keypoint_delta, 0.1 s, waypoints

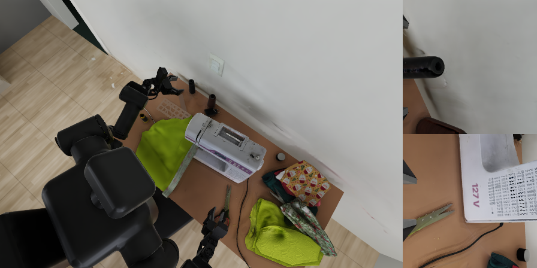R 84 961 -104, 33 67 67, 85 9 -52, 39. L -119 949 586, 79 48 39, 44 0 -90, 83. Camera 1080, 0 96 29, 100 0 0

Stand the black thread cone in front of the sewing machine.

R521482497460485516488484532 L510507502499498509500498500
